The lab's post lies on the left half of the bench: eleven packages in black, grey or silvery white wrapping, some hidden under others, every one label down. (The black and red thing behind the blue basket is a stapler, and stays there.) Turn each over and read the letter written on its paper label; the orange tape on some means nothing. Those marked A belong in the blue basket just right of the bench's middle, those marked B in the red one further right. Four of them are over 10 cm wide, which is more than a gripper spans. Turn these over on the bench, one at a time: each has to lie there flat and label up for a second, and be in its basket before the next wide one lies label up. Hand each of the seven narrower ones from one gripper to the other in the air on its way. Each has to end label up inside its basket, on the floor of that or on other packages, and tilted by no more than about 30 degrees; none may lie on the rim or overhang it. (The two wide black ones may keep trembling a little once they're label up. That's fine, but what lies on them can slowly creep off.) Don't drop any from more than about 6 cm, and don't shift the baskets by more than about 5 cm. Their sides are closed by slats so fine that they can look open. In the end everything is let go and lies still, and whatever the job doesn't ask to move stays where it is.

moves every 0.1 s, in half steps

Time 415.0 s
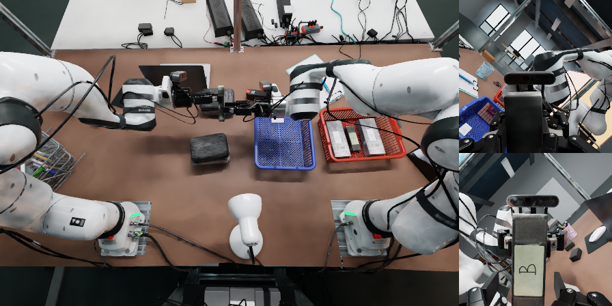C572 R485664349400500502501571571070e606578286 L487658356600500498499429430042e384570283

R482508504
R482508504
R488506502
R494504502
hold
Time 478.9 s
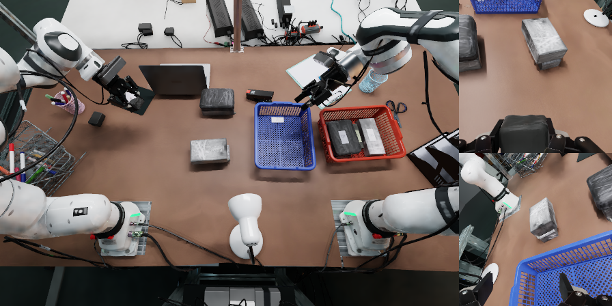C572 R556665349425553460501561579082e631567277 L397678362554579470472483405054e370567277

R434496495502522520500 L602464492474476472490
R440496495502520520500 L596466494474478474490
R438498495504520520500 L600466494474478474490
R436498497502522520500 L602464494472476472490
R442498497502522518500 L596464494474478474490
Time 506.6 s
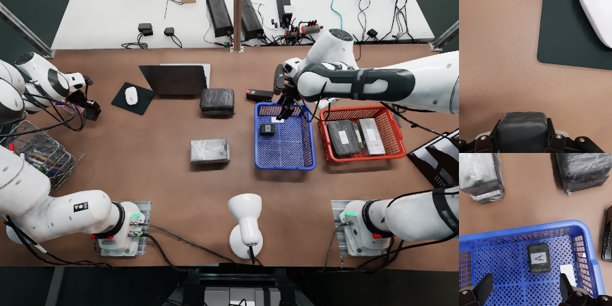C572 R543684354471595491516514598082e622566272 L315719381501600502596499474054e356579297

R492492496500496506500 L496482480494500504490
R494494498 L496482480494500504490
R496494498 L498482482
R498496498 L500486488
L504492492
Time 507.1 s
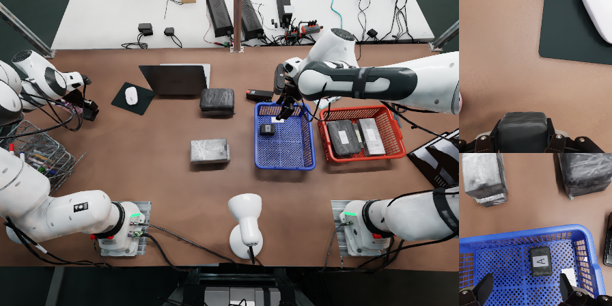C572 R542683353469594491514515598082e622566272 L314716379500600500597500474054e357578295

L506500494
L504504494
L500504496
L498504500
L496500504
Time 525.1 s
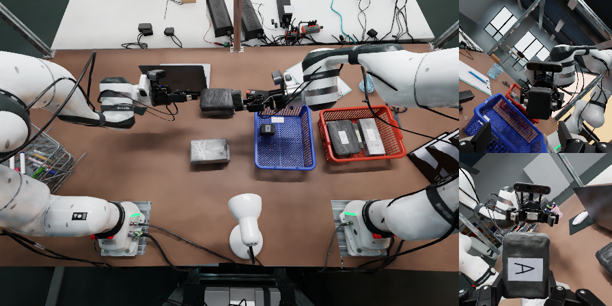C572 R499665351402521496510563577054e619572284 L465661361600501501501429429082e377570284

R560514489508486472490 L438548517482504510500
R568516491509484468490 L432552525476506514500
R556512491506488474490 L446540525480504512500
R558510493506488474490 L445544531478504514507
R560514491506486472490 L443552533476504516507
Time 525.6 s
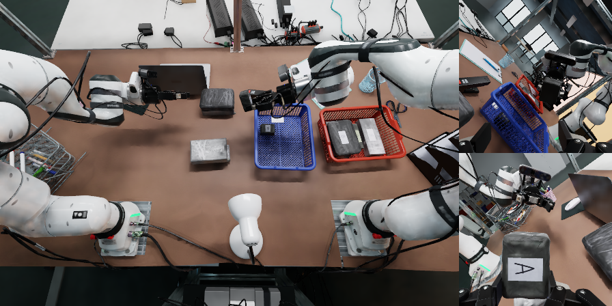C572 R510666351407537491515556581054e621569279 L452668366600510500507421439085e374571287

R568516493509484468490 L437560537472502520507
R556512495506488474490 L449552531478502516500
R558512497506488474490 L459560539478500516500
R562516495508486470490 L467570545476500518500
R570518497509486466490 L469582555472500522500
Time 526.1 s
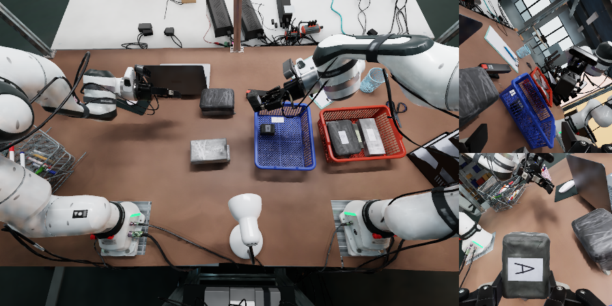C572 R519668352415552488517549586054e623567274 L442676372598521500518415451088e372574291

R556514497506488474490 L477570546478502516500
R568514499508488470490 L490552530444494509500
R584518501511484462490 L498536514408484506500
R572518499509486468490 L502526504420486505500
R578514503511486464490 L504520498410482505500
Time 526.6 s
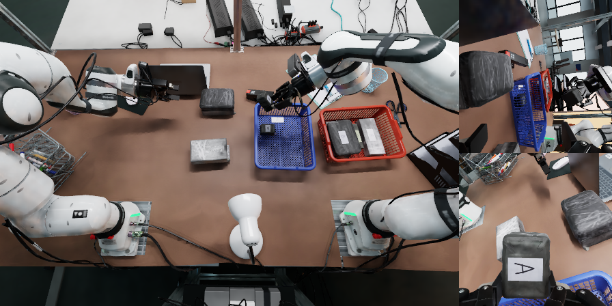C572 R531670354427567486519539590054e625566271 L440681378597525499525404491088e371577296

R588516503513484460490 L504518496396478504500
R572516499509486466490 L504518494416482505500
R578514501511486464490 L504518496408480504500
R588518503511484460490 L504518496394476504500
R574516501509486466490 L506518496414482505500
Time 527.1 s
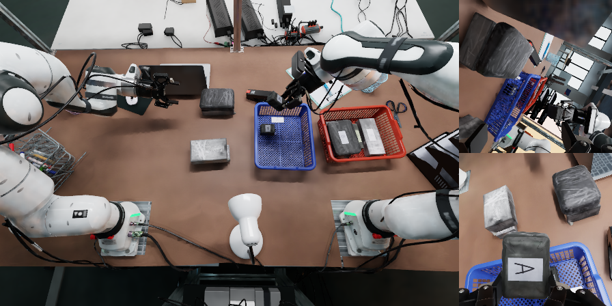C572 R544672356444582488519527594054e626565267 L439681378597525498522418553088e371577296

R582518501509486464490 L506518496408480504500
R592522502511484460490 L508518496394476504500
R578518499507486466490 L508518496416482503500
R582524499509486464490 L508518498408478502500
R590530501511484458490 L508518498394474504500
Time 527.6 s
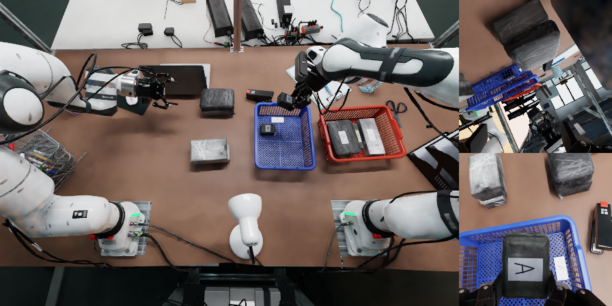C572 R556675358462592491516516597054e627564265 L439681377597526498512464592088e372577296

R576528499509486466490 L508518498414480503500
R572540501509486462490 L508518498406478504500
R576554505513484458490 L508518498392474504500
R560546505511488466490 L508518500416480503500
R540564503511486464490 L508518500408476504500
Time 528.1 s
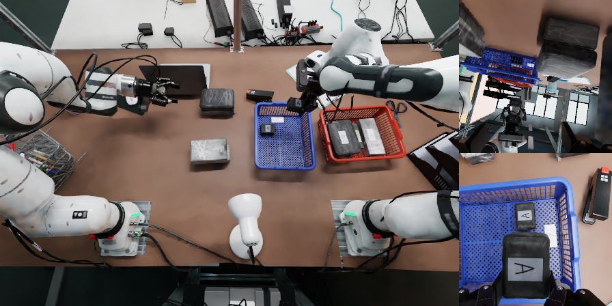C572 R568681358483599495511507599054e626564265 L439681377597525497497525597088e372577296

R524580502513484460490 L508518500394474504500
R512570504511486466490 L508518500416478505500
R496586504504490480490 L508518500408476504500
R494596506500492490490 L508518500394474504500
R500580510500494492490 L508518498416478505500
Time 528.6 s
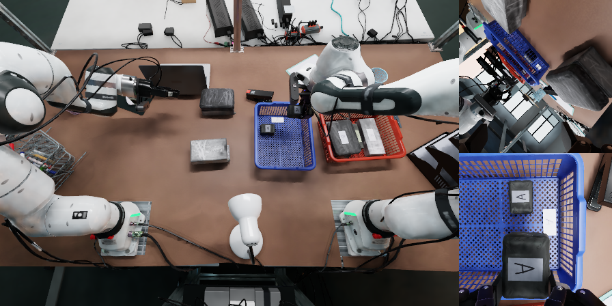C572 R570692358497600500506500600054e625565269 L439681377597525497482576562088e372577296

R500590510500496494490 L508518498416478505500
R500598510500496494490 L508518498410478505500
R500594508500496494490 L508518498412478505500
R500598506498496494490 L512540518434482511500
R500596508498496496490 L517562536454488515500
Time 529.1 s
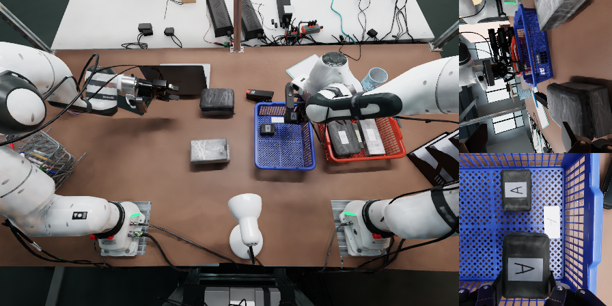C572 R571706358498600500506500600054e623569278 L439682379596527498474595515088e373578297

R500598508498496496490 L523580554464492519500
R500580506500496496490 L523574546474498516500
R498582504500496494490 L527584546484502512500
R498584502500496494490 L527592548490504508500
R496588502500496494490 L529598548494504506500
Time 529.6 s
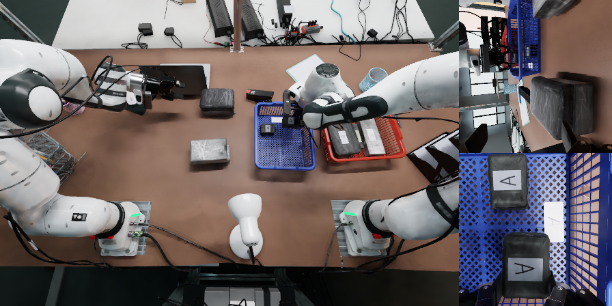C572 R571718358498600500507500600054e622573287 L443692387594533498467594502088e375583304

R496578502498494496490 L527588540496504504500
R498560504498494496490 L528584530496504502500
R498540506498494496490 L528576520
R498526508500494494490 L526568512
R496520510500494494490 L526562508
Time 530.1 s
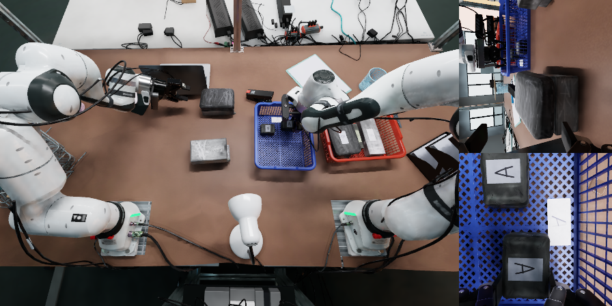C572 R571724358498600499507501600054e620576291 L445703392594534497466594500088e377592312

R496520508500494494490 L526554506
R498520508500494494490 L524548506
R498520504 L522544506
R498518502 L520542506
R498512502 L520542504
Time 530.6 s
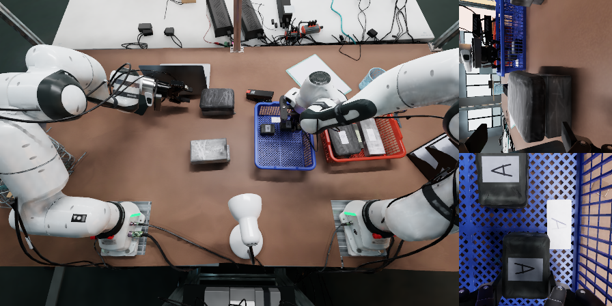C572 R570726358500600500504500600054e619577293 L447707393594534496466594499088e377595314

R500504502 L522544504
L520540502
L518534502
R502500496 L516528502
R502500496 L516524502
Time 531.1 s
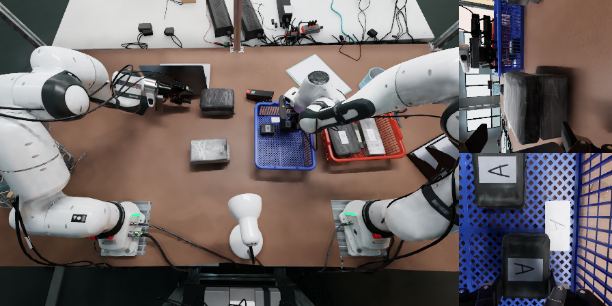C572 R570727359500600500504500600054e619577294 L447709393594534496466594499088e378597315

R502500496 L516524502
R502500496 L514522502
R502500496 L510516502
R502500496 L506508502
R502500496
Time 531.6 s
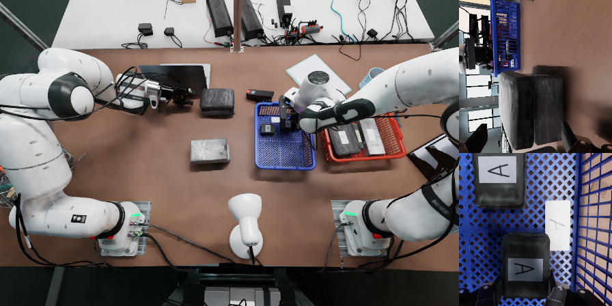C572 R570727359500600500504500600054e619577294 L450713393594534496466594501088e379599317

R502500496 L498496502
R502500496 L496494500
R502500496 L496494500
L496496498
L496496498
L496496498
L496496498
L496496498
L496496498
R502500496500500500518 L496496498
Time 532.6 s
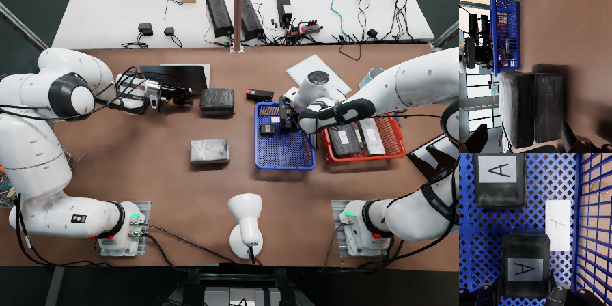C572 R570727359500600500504500600054e619577294 L450713393594534496466594501088e379600317

R502500496500500500518 L498496498
R502500496500500500518 L498496496
R500498500502500502513 L498496496
R496494508 L500498496
R494490512 L500500494
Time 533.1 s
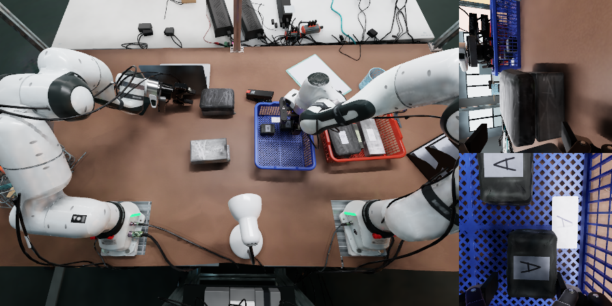C572 R571728357501600499504501600072e619577294 L449712394594534496466594501088e379599317

R494490512 L500500494
R496492510 L500500494
R498492508 L500500496
R500494506
R502494504
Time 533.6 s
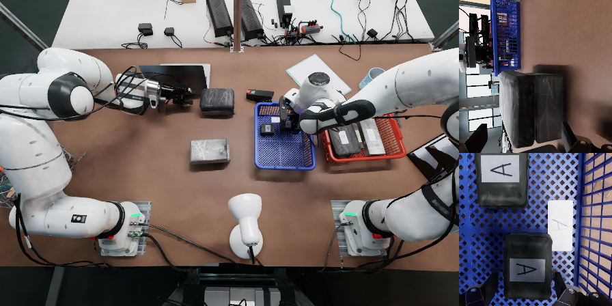C572 R570727358500600500504500600072e619577293 L449713393594534496466594501088e379599317

R502496502
hold
R502480500
R504462498
R504428498
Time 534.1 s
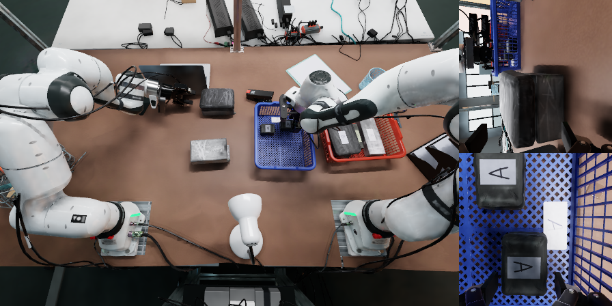C572 R570724360500600502504498600072e620576291 L449712393594534496466594501088e379599317

R502402492
R500372488
R498354484
R480350494494498502500
R460354503494496502500
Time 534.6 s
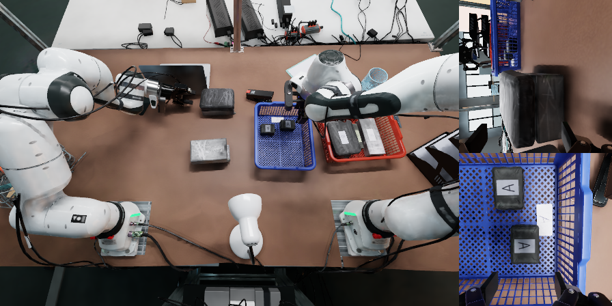C572 R571701361502600503506497600072e623568278 L449712393594534496466594501088e379599317

R428376521494496512500
R403398534494496524500
R393440542492494528460
R395474544492494528460
R395498546492494526460
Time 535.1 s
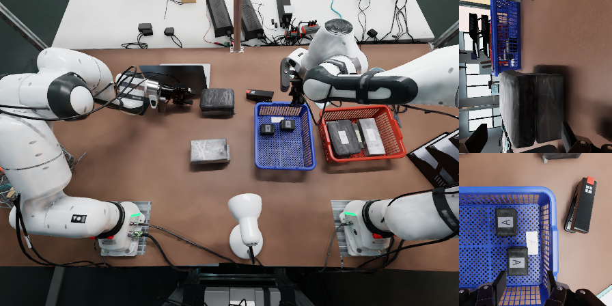C572 R557682368492600505507495600046e623567274 L449712393594534496466594501088e379599317

R415516535490494520476
R409526541490494522493
R401532546492494526500
R389532552494494528500
R409528541494494524500
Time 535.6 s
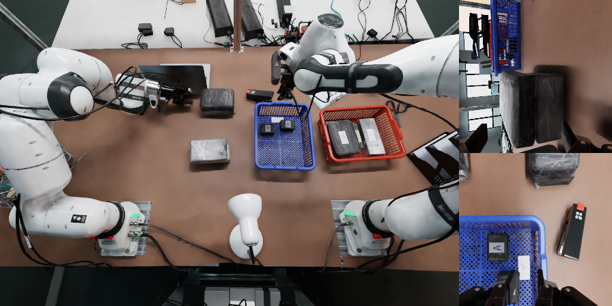C572 R546683375482598504506497600030e621571282 L449712393594534496466594501088e379599317

R407530542494494524500
R401530544494494524500
R389530550496494528500
R407528538494494522500
R405536540494494524500
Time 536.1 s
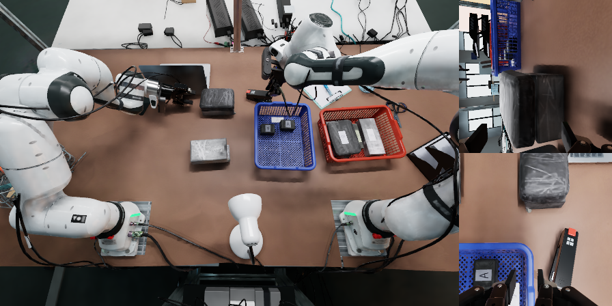C572 R534686381473596504506497600030e618576291 L449712393594534496466594501088e379599317

R401542542494496526500
R391544548496496528500
R409540537496496522500
R411552535496494524500
R409562531496494526500
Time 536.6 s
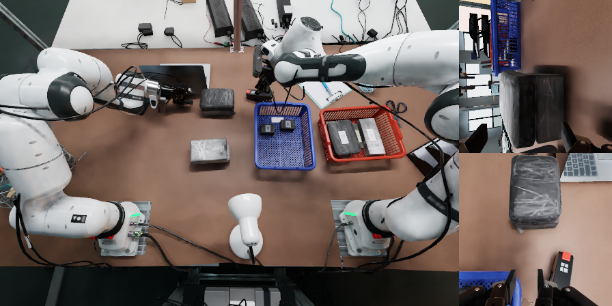C572 R522691387463593504506498600030e615584300 L449712393594534496466594501088e379599317

R409568531496494528500
R424560525496496524500
R434560519496496518500
R444556513496498514500
R450552509496498510500
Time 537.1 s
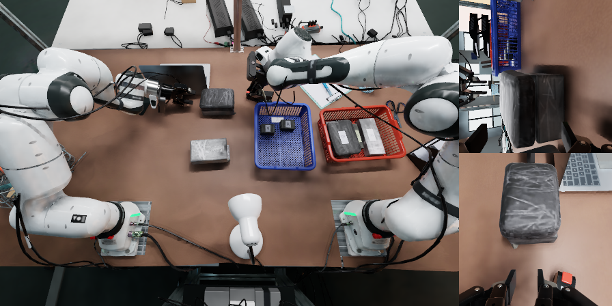C572 R514700390457590503505499600030e612591307 L449712393594534496466594501088e379599317

R454548505498496510500
R458544505498496508500
R464542507498498508500
R468540507498498506500
R470538510498498506500
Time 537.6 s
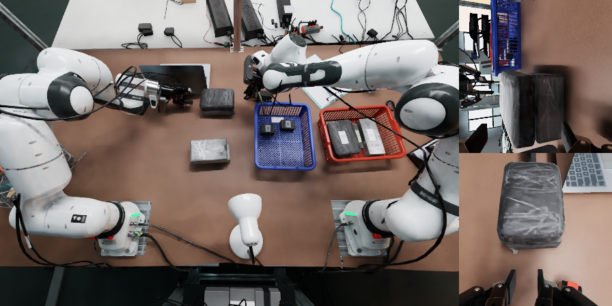C572 R511705390455589503505500600030e610595309 L449712393594534496466594501088e379599317

R472538510498498506500
R472538510498498506500
R474534510500498506500
R476530510500496506500
R478526508
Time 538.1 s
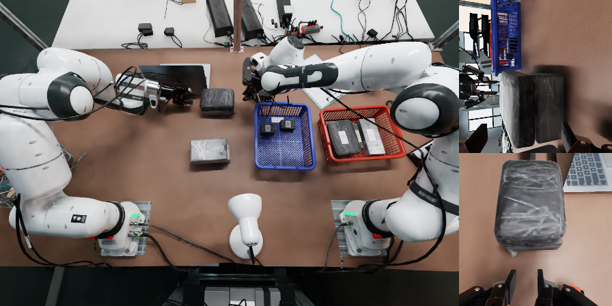C572 R510707390455589503505500600030e610596310 L449712393594534496466594501088e379599317

R480524508
R480522508
R480522506
R482520506
R486516506
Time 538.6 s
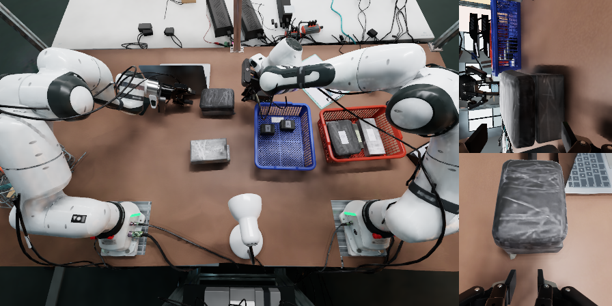C572 R508709391454589502504500600030e609598311 L449712393594534496466594501088e379599317

R492508504
hold
R500494500
R502492498
R504494496
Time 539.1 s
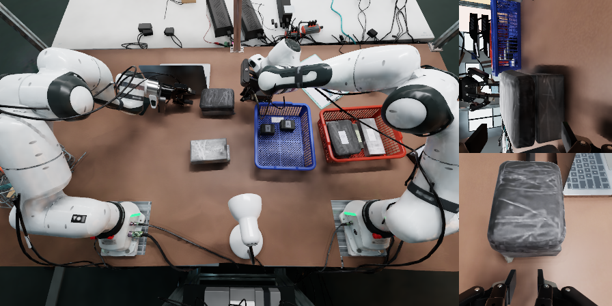C572 R507711392452588502504500600030e608600312 L449712393594534496466594501088e379599317

R504496494
R504496494
R504496494
R506496494
R506496494
R506496494
R498514494498502498500 L526504496
R490532492 L554510493500502500500
R478532494 L562510493
R464530497 L562514499
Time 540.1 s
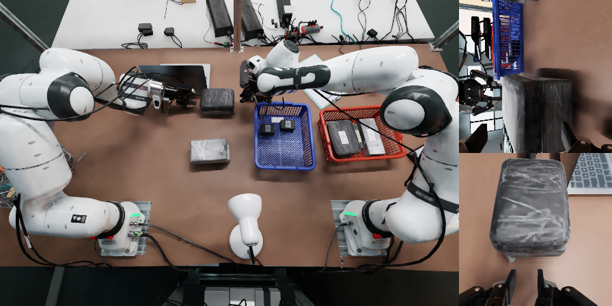C572 R506712390453588501503500600030e606601312 L455712391594533494467594501088e380599317

R450524505 L542514505
R438518513 L524514510
R430516519500506500500 L512512514
R428518519498506500500 L506512516
R430520519 L506512516
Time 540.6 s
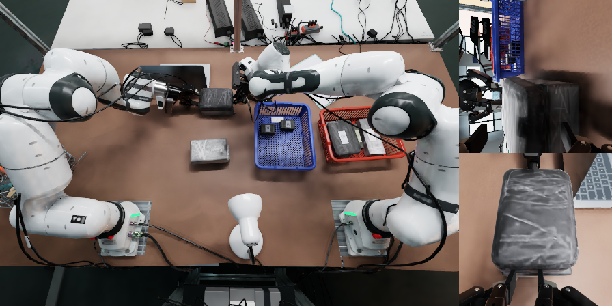C572 R496712389453588502503500600030e601604311 L458712391594533494467594501088e381599317

R430522521 L508510512
R450522521 L506508508
R468524521 L504506504
R484524520 L504490502
R492524520 L504476500
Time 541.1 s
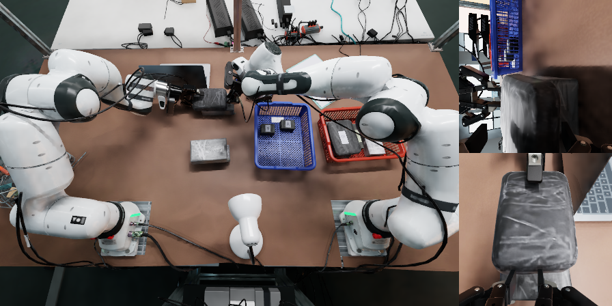C572 R489712390452588501503500600030e597608311 L460714392594534495466594501088e383600317

R510518516 L506460498
R526510514 L506446496
R548490513 L504442494
R568470509 L502442490
R564468503 L500456486
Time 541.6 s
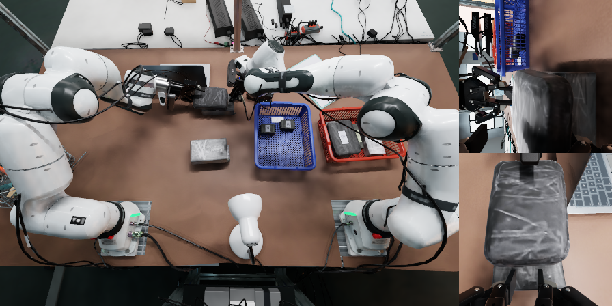C572 R494712393453588502506501600030e599607312 L462708395594533496467594501088e383598316

R564450491 L496470482
R558438483 L494480478
R542450477 L492486478500502502460
R532464477 L492486478500502502460
R520482476 L494488482500502502460
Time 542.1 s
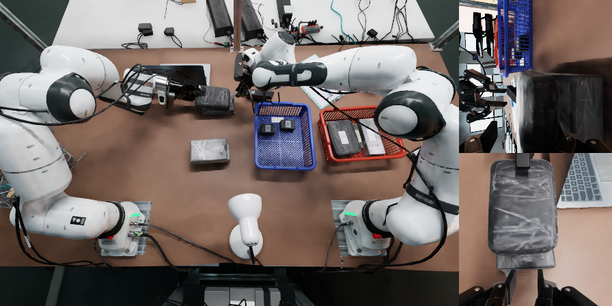C572 R501704393454589503507500600030e603600310 L462705393594534496466594501061e383596314

R514494480 L494492488500502502460
R510498482 L496496494500502502460
R510496486 L496502498500500502460
R508492490 L498504500500502502465
R506492494 L500504502500502500465
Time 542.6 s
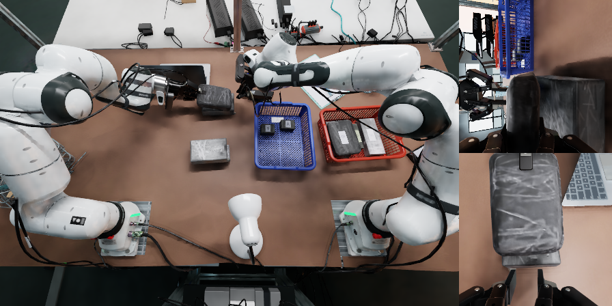C572 R502704391454589502505501600030e605599310 L461704392594534496466594501035e383594313

R504492498 L500504502500502500465
R500496498 L500504502
L500504502
L500504502
R498502502 L500504502
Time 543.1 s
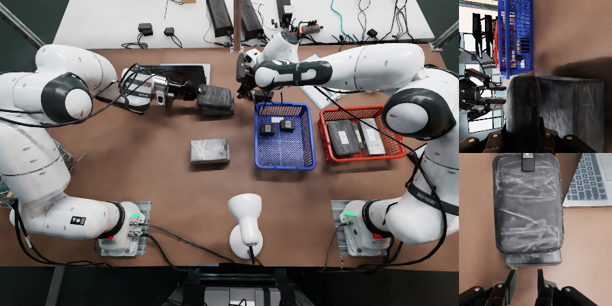C572 R503703391454589501505501600030e606598309 L461704392594534495466594501035e383594313

R498502504 L500478504
R498502504 L500452504
R498502504 L492424502
R498502504 L484400500
R498502504 L476386496
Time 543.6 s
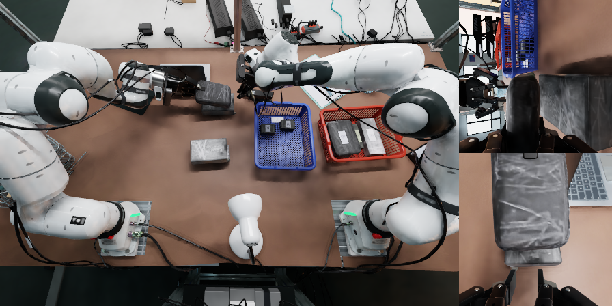C572 R503703391454589501505501600030e606598309 L461698393593536495464593502035e382592311

R498502504 L478408490
R498502504 L465430463500498502490
R498502504 L453448439498498506490
R498502504 L443454423498496510490
R498502504 L455460435498496506490
